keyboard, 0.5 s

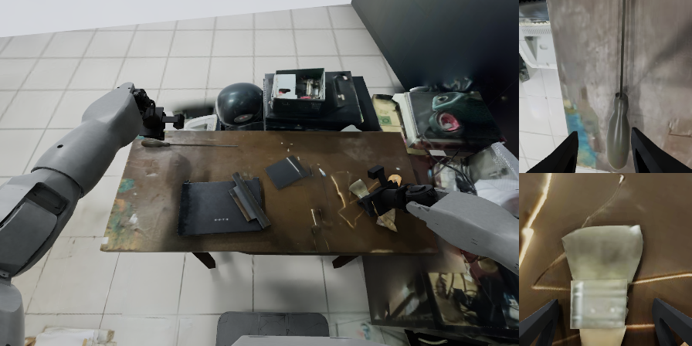R 363 785 349, -26 87 43, 86 1 50, 76. L -349 722 571, 1 98 22, -2 22 -98, 42. Base. Head 0 60. Camera 799, 0 87 49, 100 0 0

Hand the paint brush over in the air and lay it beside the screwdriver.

R> a6 r3 s2 j1 x56 L> d23 r11 s9 k2 q1 l5 z30 B 0 0 -0.1
